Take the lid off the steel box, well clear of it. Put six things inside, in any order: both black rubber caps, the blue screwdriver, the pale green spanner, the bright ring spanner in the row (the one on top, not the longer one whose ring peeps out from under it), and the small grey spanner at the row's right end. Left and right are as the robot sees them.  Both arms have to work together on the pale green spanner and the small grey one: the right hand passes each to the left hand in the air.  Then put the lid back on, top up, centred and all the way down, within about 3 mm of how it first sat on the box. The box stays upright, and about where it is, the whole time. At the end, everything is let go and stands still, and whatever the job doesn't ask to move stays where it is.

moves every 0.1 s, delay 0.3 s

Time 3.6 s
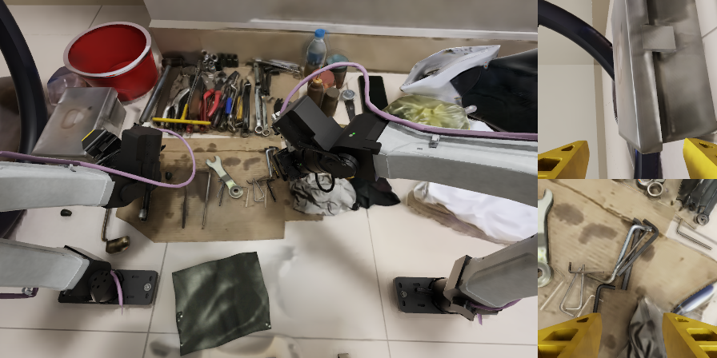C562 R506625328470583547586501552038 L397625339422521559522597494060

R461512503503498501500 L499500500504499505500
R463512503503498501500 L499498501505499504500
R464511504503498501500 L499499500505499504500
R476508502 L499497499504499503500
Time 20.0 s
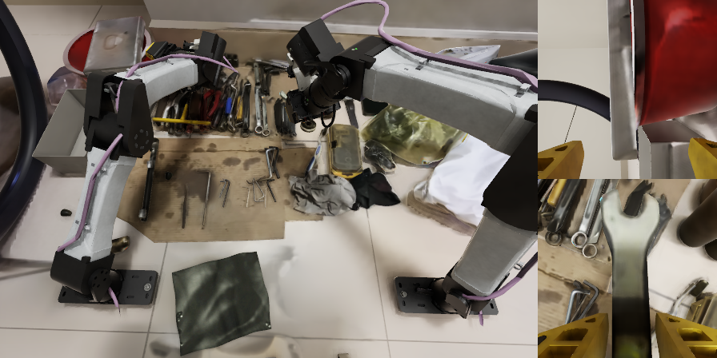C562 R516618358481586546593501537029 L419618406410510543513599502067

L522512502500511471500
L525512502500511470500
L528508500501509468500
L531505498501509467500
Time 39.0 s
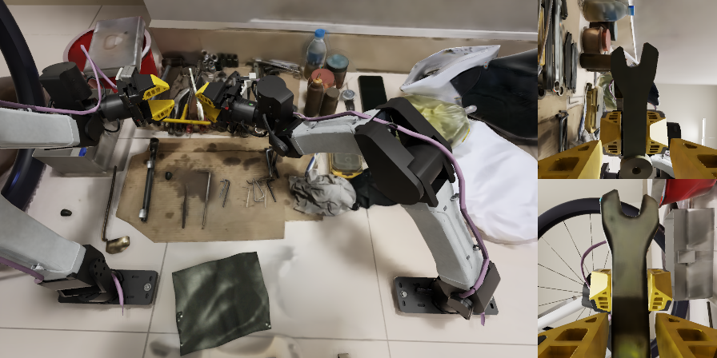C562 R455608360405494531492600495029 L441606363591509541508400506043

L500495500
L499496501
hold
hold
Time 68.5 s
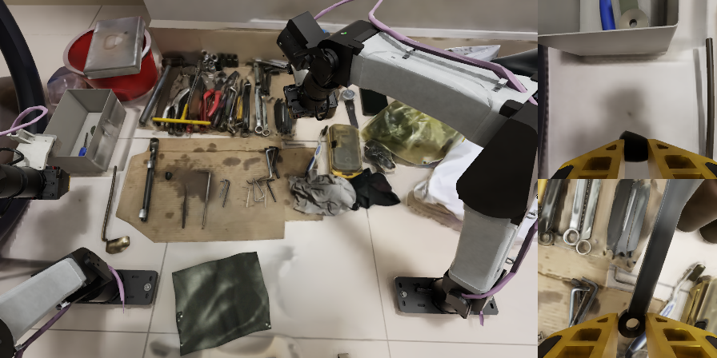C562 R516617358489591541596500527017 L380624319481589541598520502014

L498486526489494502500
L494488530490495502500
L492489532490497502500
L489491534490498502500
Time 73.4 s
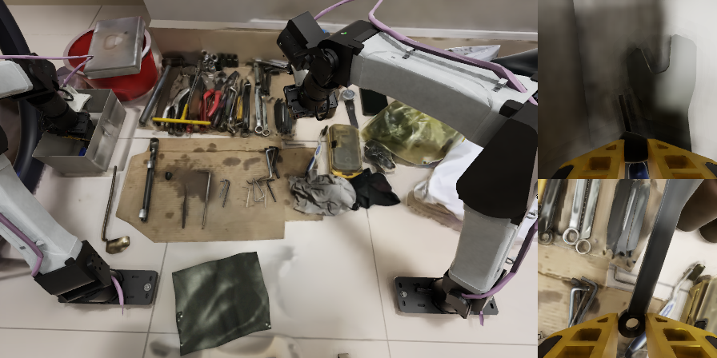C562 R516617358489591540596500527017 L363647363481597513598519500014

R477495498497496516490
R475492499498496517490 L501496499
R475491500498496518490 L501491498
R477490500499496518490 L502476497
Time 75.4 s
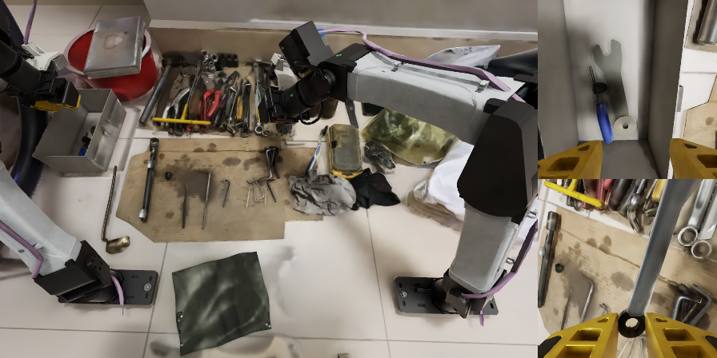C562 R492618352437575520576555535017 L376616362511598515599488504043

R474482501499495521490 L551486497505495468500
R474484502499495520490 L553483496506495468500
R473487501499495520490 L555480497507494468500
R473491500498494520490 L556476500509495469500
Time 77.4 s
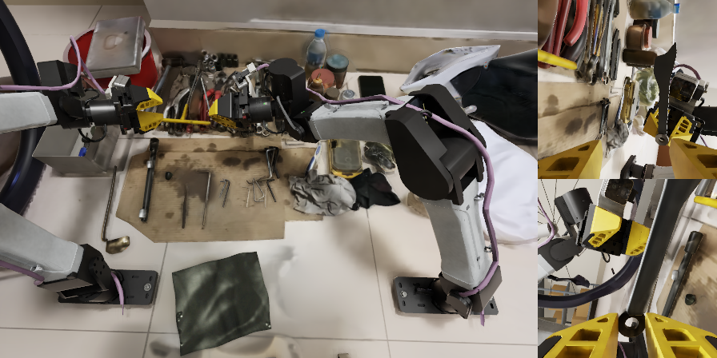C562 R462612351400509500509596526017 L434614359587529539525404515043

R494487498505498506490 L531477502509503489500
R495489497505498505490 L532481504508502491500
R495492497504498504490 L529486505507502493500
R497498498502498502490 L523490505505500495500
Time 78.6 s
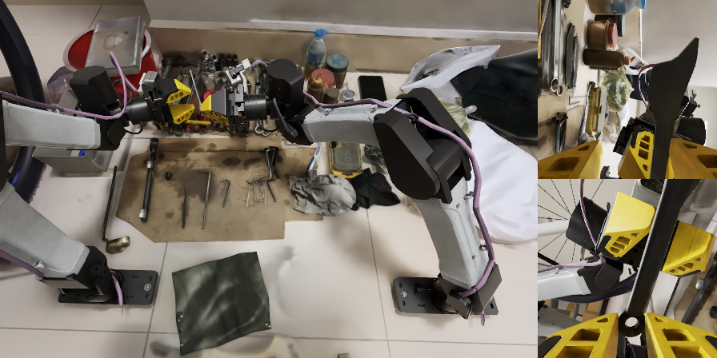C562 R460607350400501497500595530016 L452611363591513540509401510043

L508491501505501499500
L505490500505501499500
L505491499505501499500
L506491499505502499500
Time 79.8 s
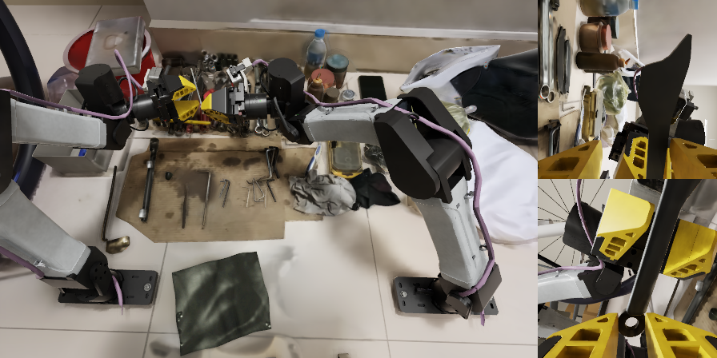C562 R460606351400501498500595530016 L455609365591510541508401507043

L497501500
L497501500
L497501500
L498501500
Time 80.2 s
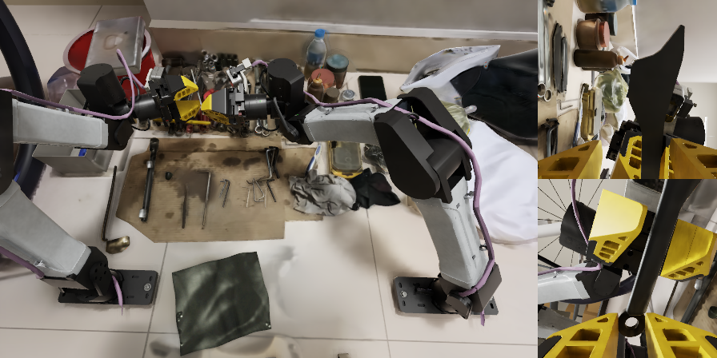C562 R460607351400501497501595530016 L456609364591510540508400506043

hold
hold
hold
L499496501499499501460
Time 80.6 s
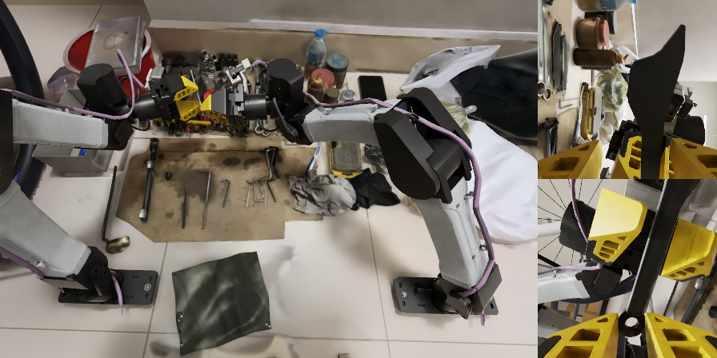C562 R460607350400501497500595530016 L456609364592510539508400506043

L499492501499499501460
R501497500 L499493501499499501476
R501496500503500502490 L499494500500499500481
R501496500503500501490 L499494500500499500481
R501496500503500501490 L499495500500499500481
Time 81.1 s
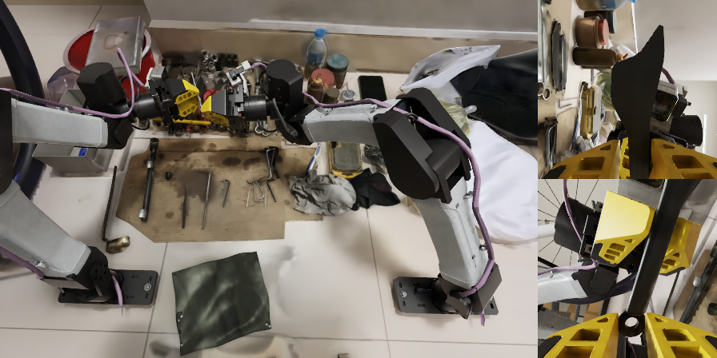C562 R460608350400502497501596527016 L456608364592510539508401506020

R501497500503500501490 L499495500
R501496500503500501490 L499495500
R501496500503500501490 L499495500
R501497500 L499496500
R501498500 L499497501
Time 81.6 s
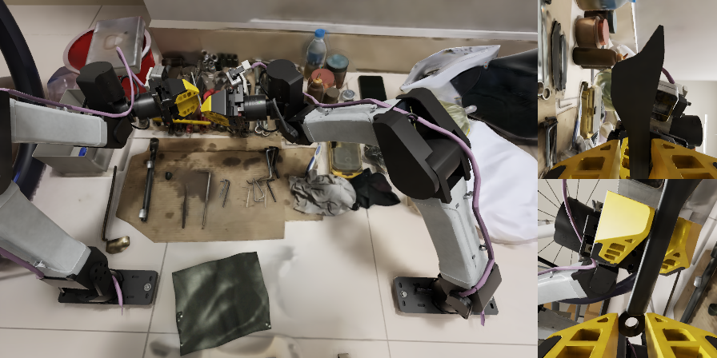C562 R460608350400502497501596528016 L456608364592510539508401506020

L499498501
hold
hold
hold
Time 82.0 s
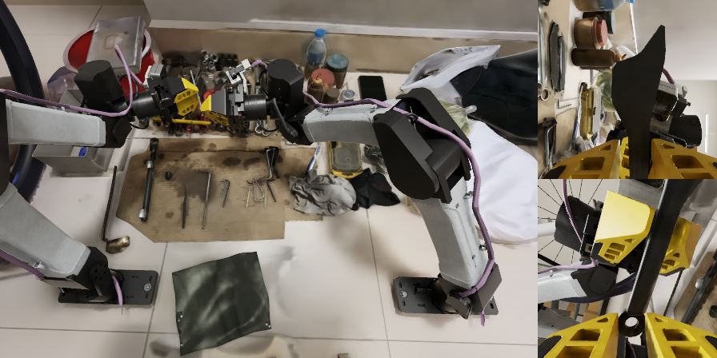C562 R460607350400501497500595530016 L456607364592510539509400504020

hold
R500500500500501500516
R500500500499501500516
R500500500499501500514
R500499500497500499500 L500498501503500501490
R500498501496500499500 L501497500505500501490
R500498501496500499500 L501497500505500501490
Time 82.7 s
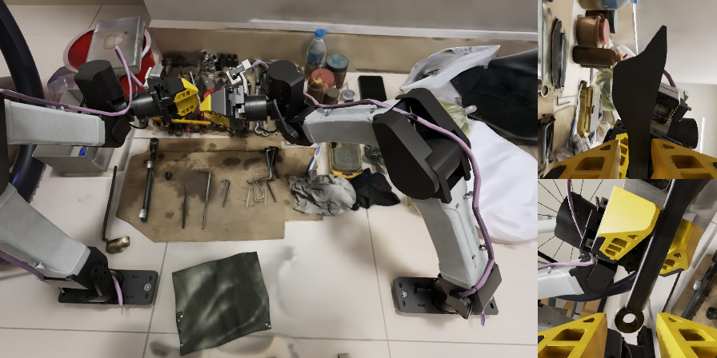C562 R460607350400501497500594533031 L456608364591511539508401510020

R500498501496500499500 L501498499505500501490
R500498501497500500500 L501498499505500501490
R501497501 L501498499504501501490
R503496501 L501499498
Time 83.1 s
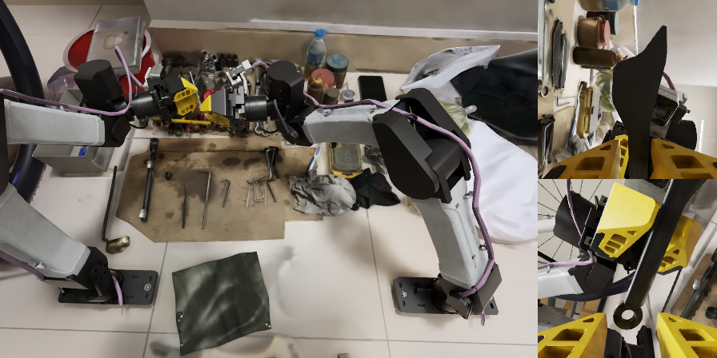C562 R460608350400501497500595532031 L456607365591511540508401510020

R511496501 L488499493501501502490
R518497501 L474499487
R520498500 L467500484498501502490
R530499502501500499500 L470506484495503504490
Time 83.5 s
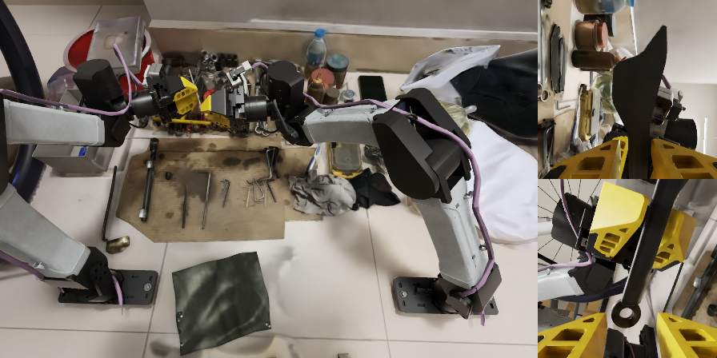C562 R460607350400501497500595530031 L455606365591510540509401505020

R537499501502500499500 L479512485493505507490
R541498498503501495500 L485514486491506508490
R540497497506502492500 L486511489492506509490
R533497494506502489500 L487510489492505509490
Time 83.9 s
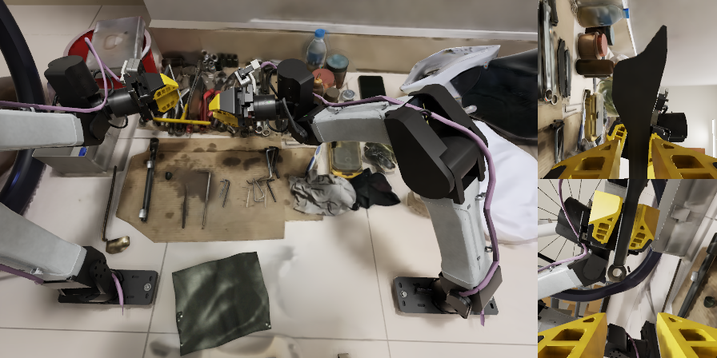C562 R468607350400503498503596527031 L444604363589513543514401502020

R527502493505502487500 L487512488491505510490
R524510493504502485500 L487514488490505511490
R524518494502503484500 L486514489490505513490
R525521495501504482500 L482517490489504517490
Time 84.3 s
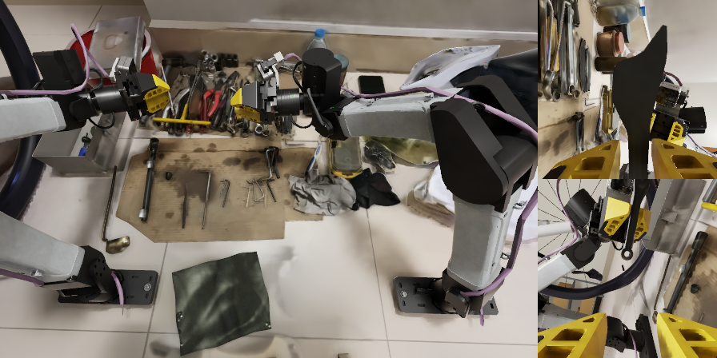C562 R478602349400509502509595531031 L440604363588522541524403502020

R526520496501505482500 L479523489487504519490
R527518496502505481500 L475530488484504522490
R528517495502505481500 L473532487483504524490
R529518495502505481500 L472531486483504526490
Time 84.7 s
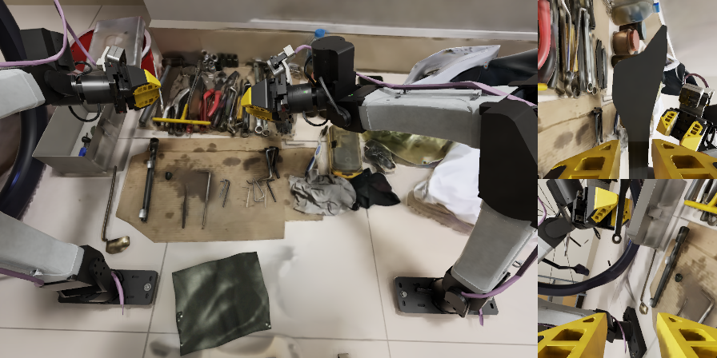C562 R485601347402521505522592534031 L435601363585535539538408500020

R529518496501506481500 L472529484483504526490
R529518496501506480500 L471527484483504526490
R529517496501505480500 L470527484482504526490
R530515496502505480500 L468527485483503527490
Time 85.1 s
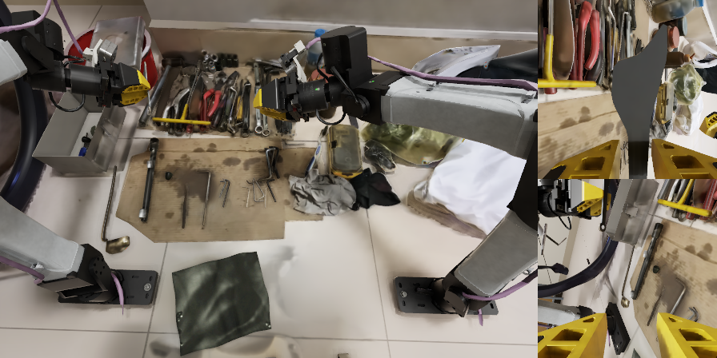C562 R493600345408537512539585535031 L426605364572560535564423502020

R529511497503505481500 L468527485483503527490
R529507497503505481500 L467526485483503527490
R528504498504505482500 L466525486483503527490
R529504498504505482500 L463524486483503527490
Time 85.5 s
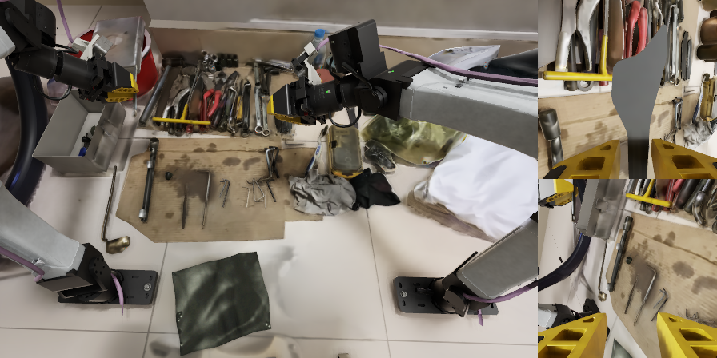C562 R501603343417553517555577533031 L417607364553579530583444503020

R529505498503505482500 L461523486483502527490
R528506498502505482500 L456522487484502526490
R527505499502504483500 L453521487484502525490
R522506499502503485500 L459520487485502520490
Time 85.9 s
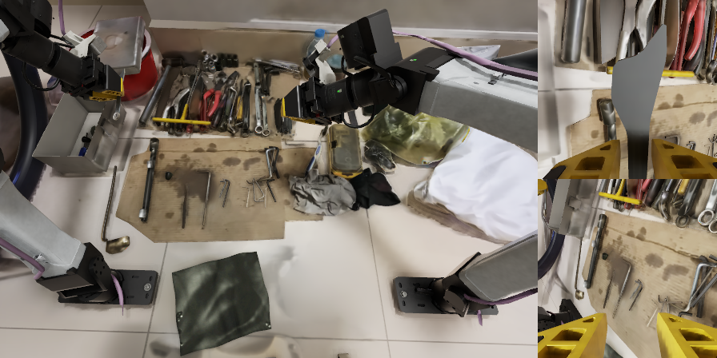C562 R508602341427564523568566532031 L406609365529592525595469504020

R520505499502502487500 L456518488486501516490
R519505499502502488500 L454516488487501513490
R518503498502502488500 L451515490488501511490
R515502499501502490500 L462515489488500508490
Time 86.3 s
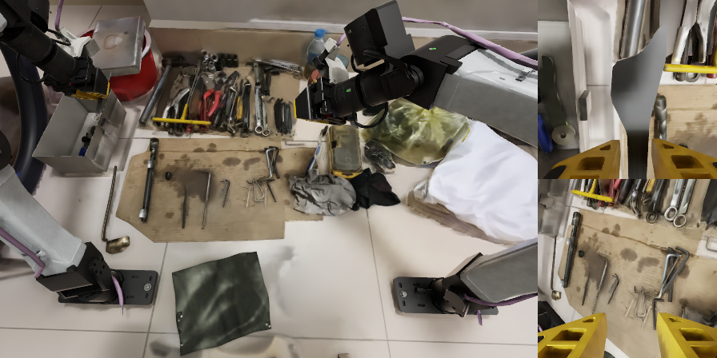C562 R514601340436572527576557530031 L395610365510597521599490502020

R514501499502502490500 L464517489488501507490
R516502499502502489500 L464519490488501506490
R518503498502502488500 L458519491488501506490
R513502499501501491500 L467519490489500504490
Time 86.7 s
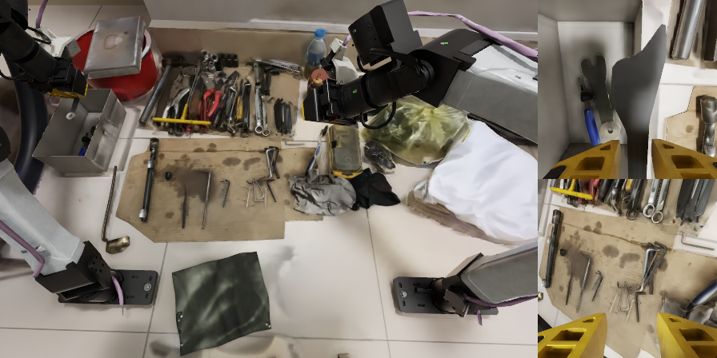C562 R519601339444577530582549528031 L381610366497598519600502503020

R515501498501502489500 L476531490489500502490
R518501497502502487500 L483543490489501499490
R516501497502502488500 L489543492490501497490
R518501496502502487500 L492552492490500495490
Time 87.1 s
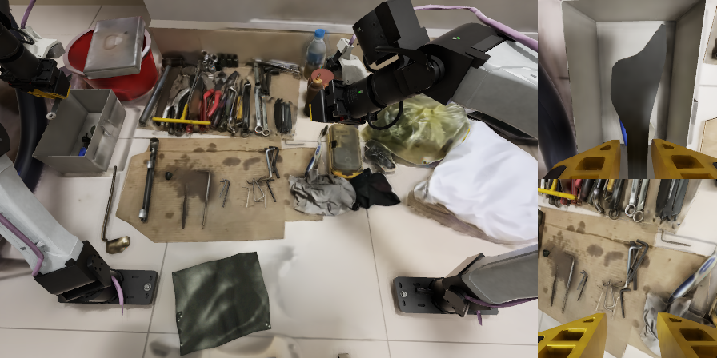C562 R523601339451581532587542526031 L369612367490598517599510502020

R520501495502502485500 L497555492491499493490
R524501495502503483500 L501559492492499492490
R525501494502503483500 L504560493493499491490
R520501495501502486500 L504549493494499492490
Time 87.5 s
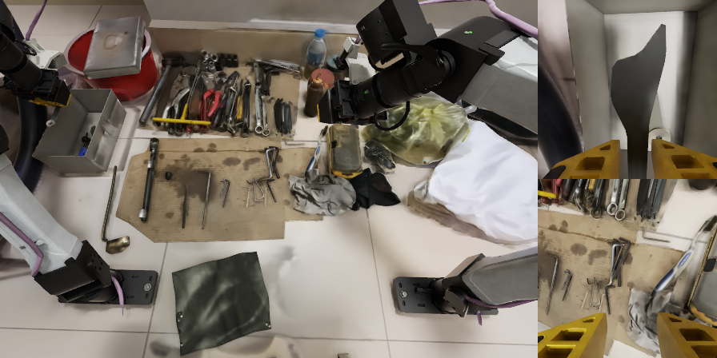C562 R529600338462585536592532523031 L365621367489598514599511500020

R518502496501502486500 L505543493495499492490
R516502496501501487500 L505538492495499492490
R516503496501501488500 L506539490494499492490
R514502497500501489500 L507537488493499492490
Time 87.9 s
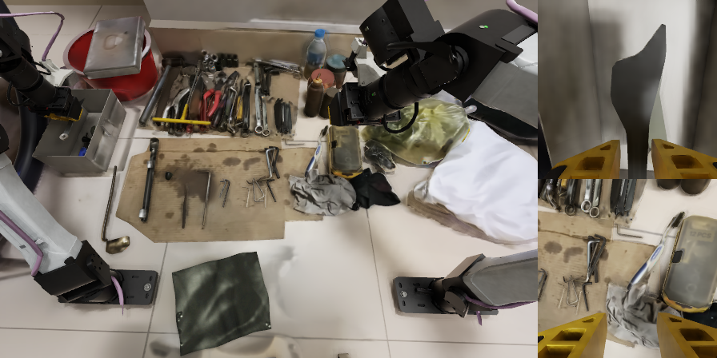C562 R535599336474588539596520520031 L364632366493599513600507499020

R513502498500501490500 L507535488493499493490
R511502498500500491500 L508533487493498493490
R510503498500500491500 L507531486492498494490
R509502497500500491500 L507531486492498494490
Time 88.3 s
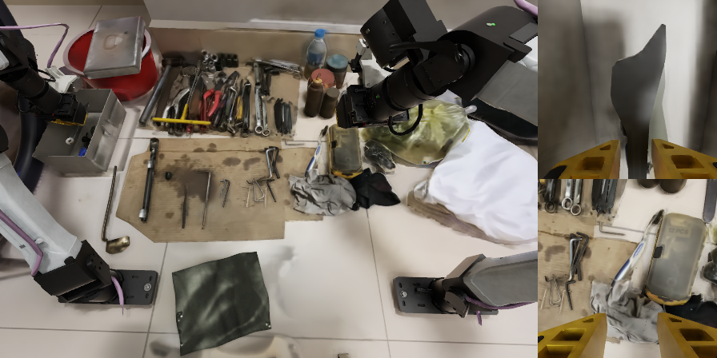C562 R539599335482590541598512518031 L364637367495599515600506499020

R509502497500500491500 L507530486492498494490
R509501497500500492500 L507532485492498494490
R508501498500500493500 L508530484492498494490
R506501499500500494500 L508527484491498494490
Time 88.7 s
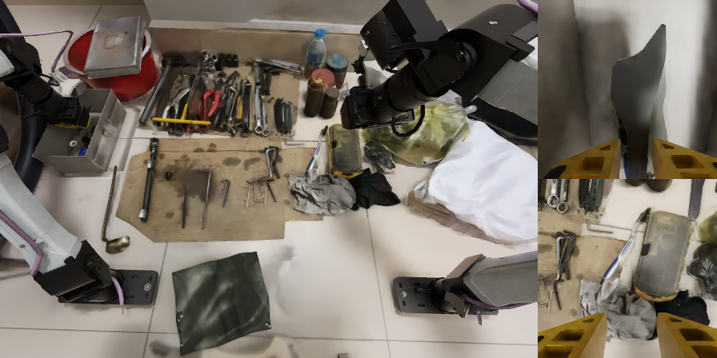C562 R541599335487590541598506516031 L364640367495599515600506499020

R503502499500499495500 L507524485492498494490
R502502500500499496500 L507522486492498494490
R501502500500499497500 L507522486492498494490
R501502500500499497500 L507522485491498493490
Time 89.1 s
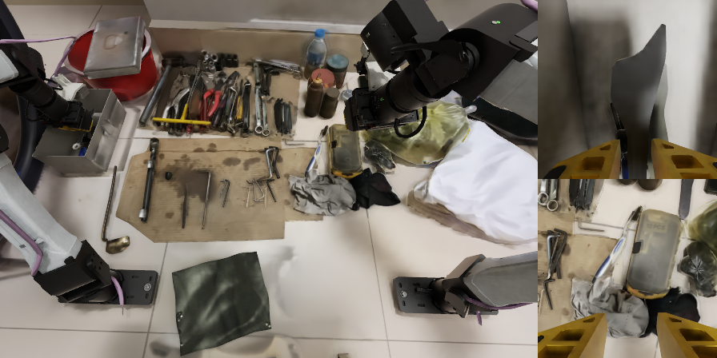C562 R543599334491590542599503515031 L365642366495599515600506499020

R501502500499499497500 L507519485492498494490
L506513487493498495490
R500502500 L504504492496499497490
R500504500 L503500497
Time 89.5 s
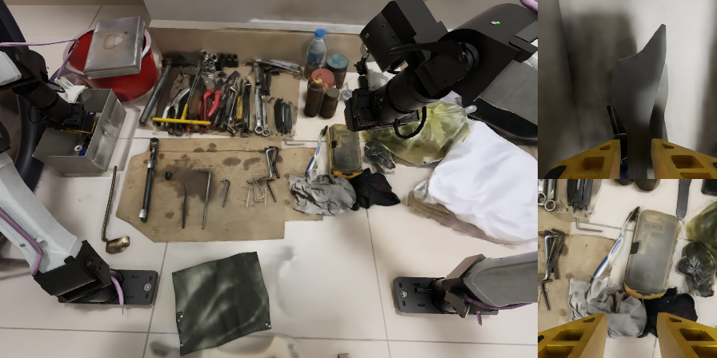C562 R543599334492590542599502516031 L365645365497599513600503499020

R499505500 L503500498
R499505501
R499504501
R499502501 L499499503
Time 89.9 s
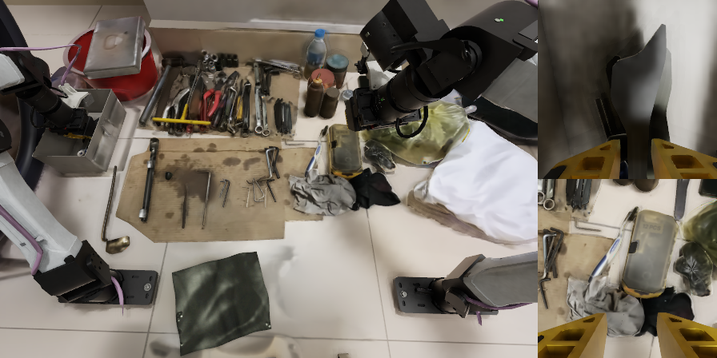C562 R543598334492590542599501516031 L366647363499600509600501500020

L499498504
L499498504
L499498503
L499498503
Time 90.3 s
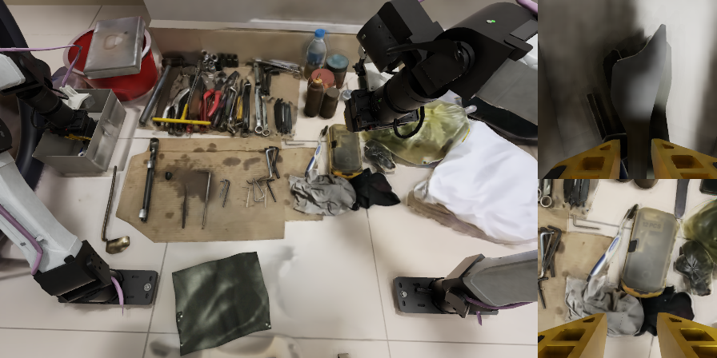C562 R543599334493591541599500516031 L366647362500600507600499500020

L499498503
L499498502
L499499502
hold
hold
L499499501501500501514
L500499501501500501511
L500499501501500501509
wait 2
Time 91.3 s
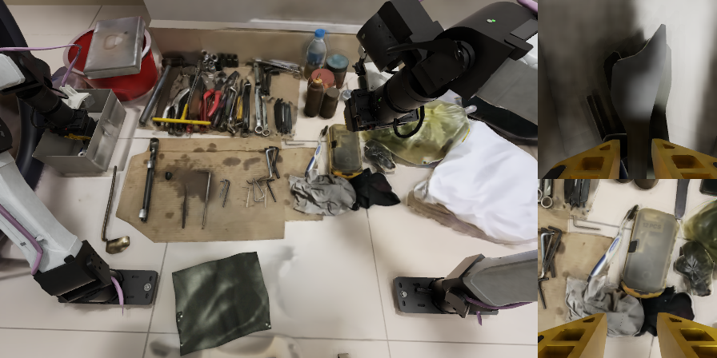C562 R543599334493591541599500516031 L366647363500600508600500500030

hold
L500499498
L500499497
L500494497
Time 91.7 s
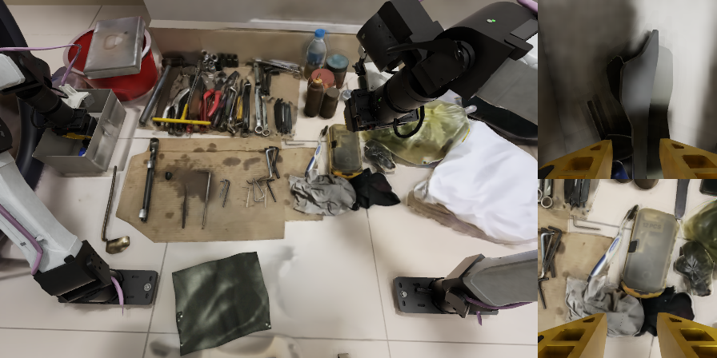C562 R543599334493591541599500516031 L366647363500600509600500500030

L501488497
L501470496
L501452495
L501431496501500505500
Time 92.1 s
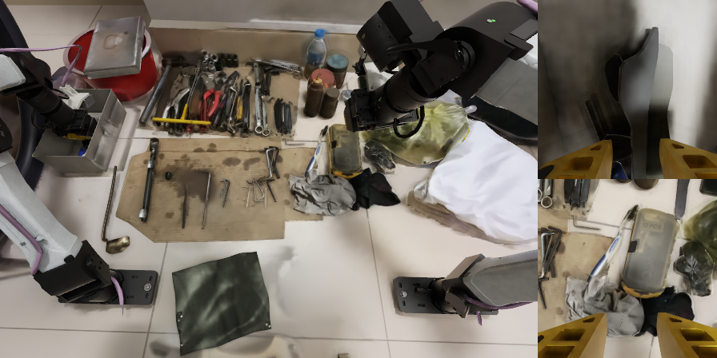C562 R543599334493591541599500516031 L366648363500600508600500500030

L501418497502500509500
L516423496503497511500
L534435494503495510500
L546462494503494506500
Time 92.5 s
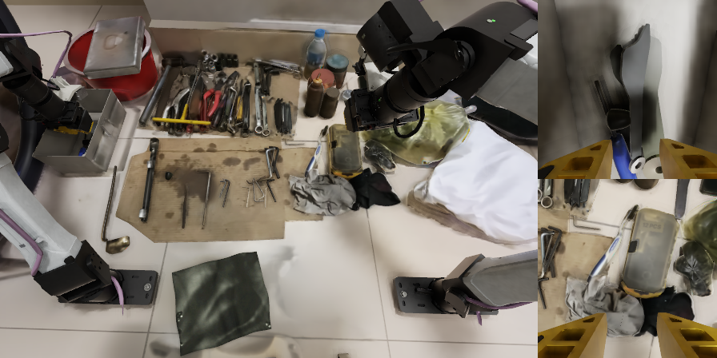C562 R543599334493591541599500516031 L366637363499600509600501501030

L547482497504492503500
L542497498504490501500
L526501500504490501500
L526499505507491501500
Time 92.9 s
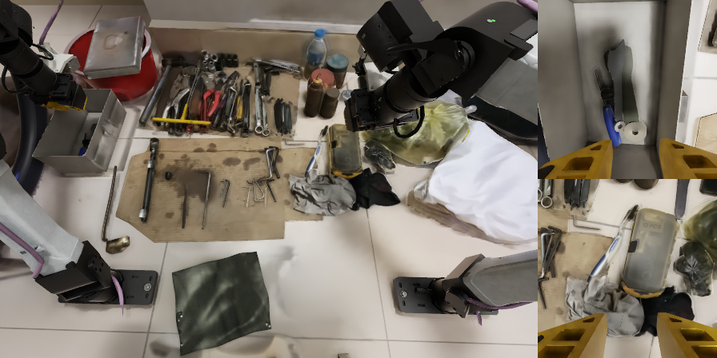C562 R543599334493591541599500516031 L379617363490598515600509503030

L530496508509491502500
L537494509510491502500
L530493509509493501500
L529495509509492501500
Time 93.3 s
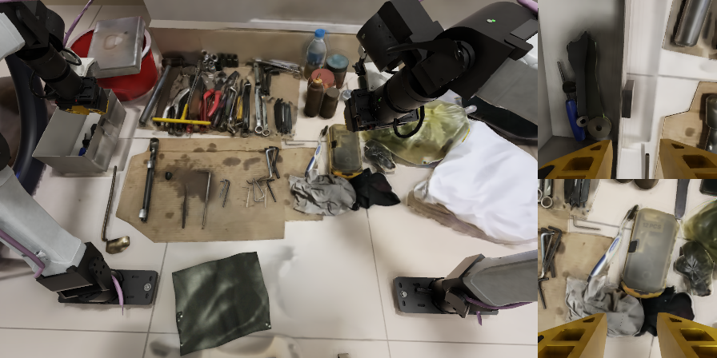C562 R543599334493591541599500516031 L389620362490598514599509509030

L529497508508492501500
L535499508508492502500
L530497508507494501500
L529497508507494501500
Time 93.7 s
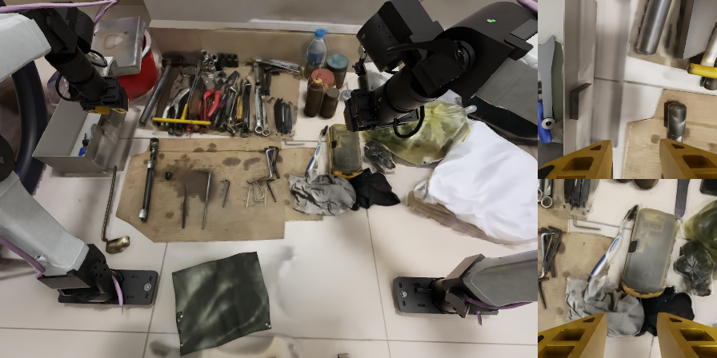C562 R543599334493591541599500516031 L401621363489597520598508516030

L529498508507493501500
L534501508507493502500
L529501506506495502500
L529504507505495502500
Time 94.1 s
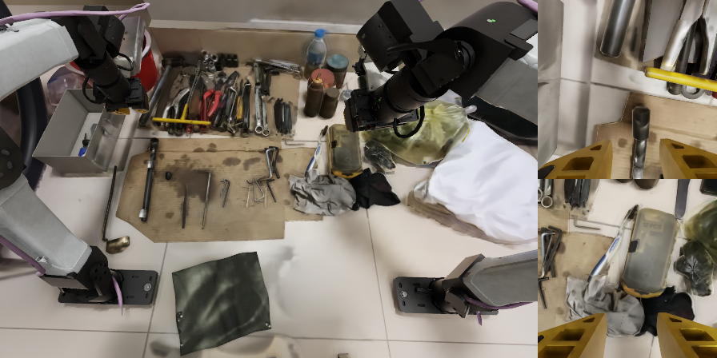C562 R543599334493591541599500516031 L413622365489597524598507520030

L529507508504494502500
L534510509504493502500
L528510508503495502500
L530508510504495502500
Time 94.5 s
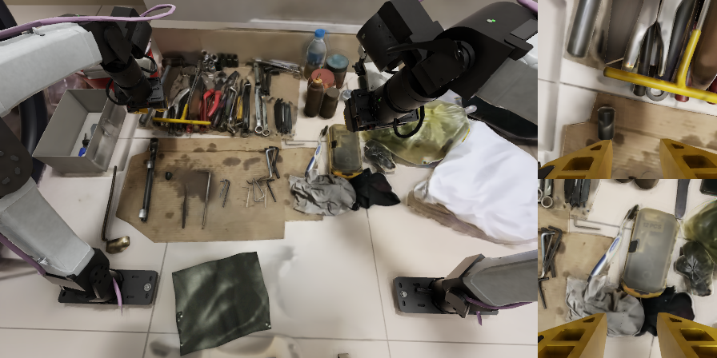C562 R543599334493591541599500516031 L424622366489595528598505521030

L531505513505494502500
L536506515506494502500
L530506512505495502500
L530508510504495502500
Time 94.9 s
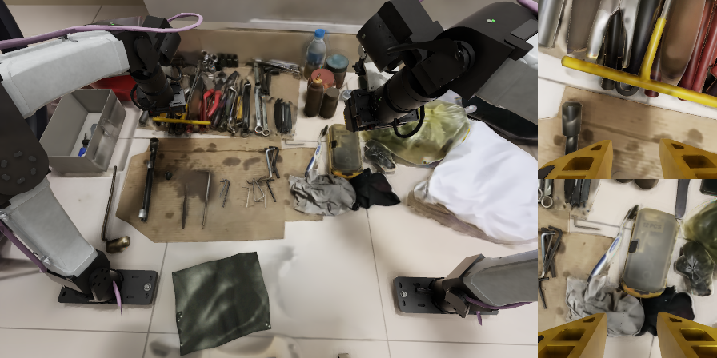C562 R543599334493591541599500516031 L436626366487595528597506525030

L530507511505494502500
L536508513505494502500
L528508509504496502500
L529508508504496502500
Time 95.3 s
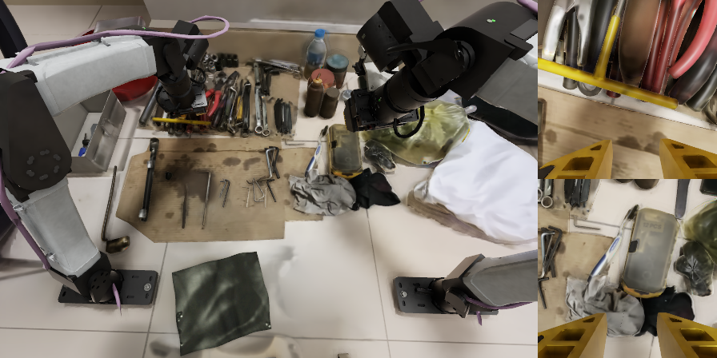C562 R543599334493591541599500516031 L447628368487594531596504528030

L530508508504495503500
L537509511504494503500
L529509507503495503500
L528511503502495503500
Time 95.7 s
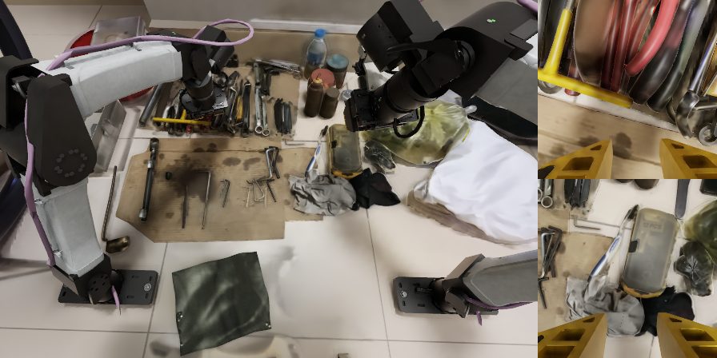C562 R543599334493591541599500516031 L459630369487593534595502530030

L525511503502495504500
L529510507503495504500
L526511505502496504500
L521511502501496504500
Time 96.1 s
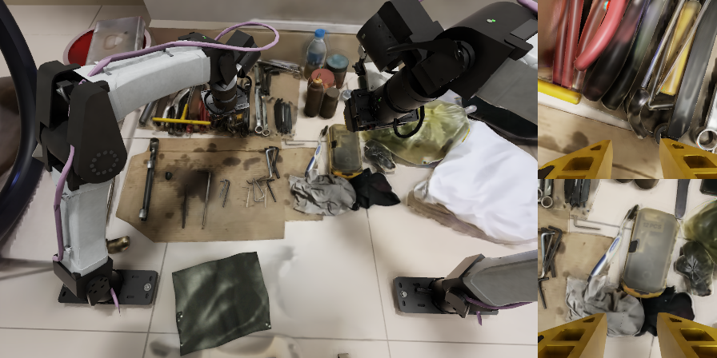C562 R543599334493591541599500516031 L471632371487592537594500533030

L514509501501496505500
L509508502501497505500
L507508501501497505500
L505508501501498505500
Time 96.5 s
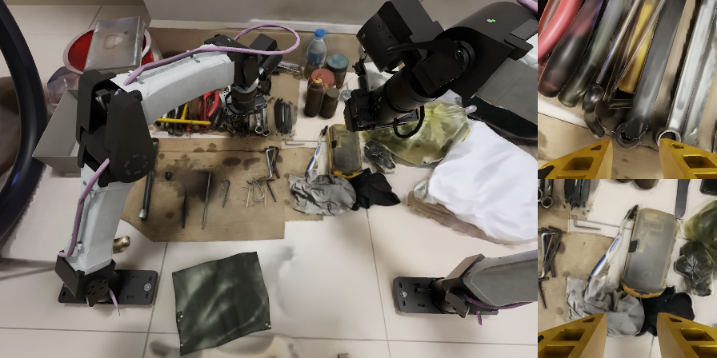C562 R543599334493591541599500516031 L481634373487591538594499535030

L505508501501498505500
L505508501501499505500
L505508501501499505500
L505509501500499505500
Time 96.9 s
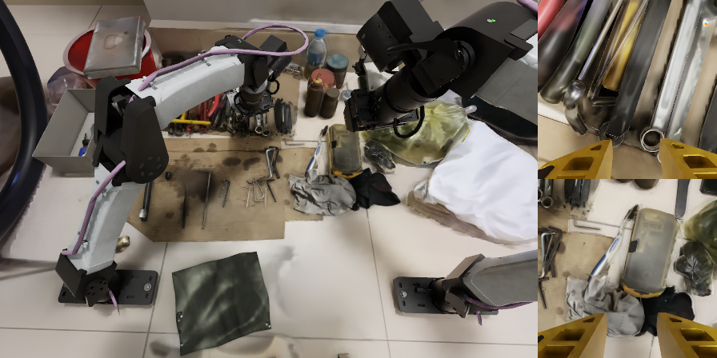C562 R543599334493591541599500516031 L484635373486591539593498537030

L502508500500499505500
L499508500500499505500
L495508499500499505500
L496507500500499505500
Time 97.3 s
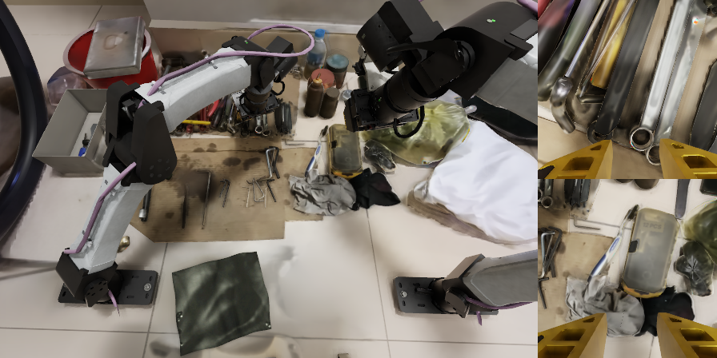C562 R543599334493591541599500516031 L487635374486591540593498537030

L496507500500500505500
L496507500500500505500
L497506500500500504500
L499504500
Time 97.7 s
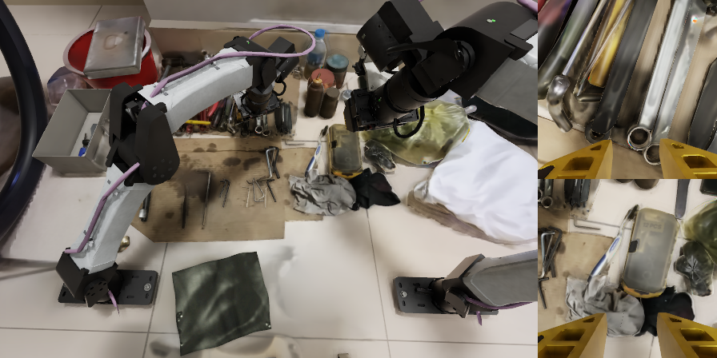C562 R543599334493591541599500516031 L487635373485591539593498538030

hold
hold
hold
hold
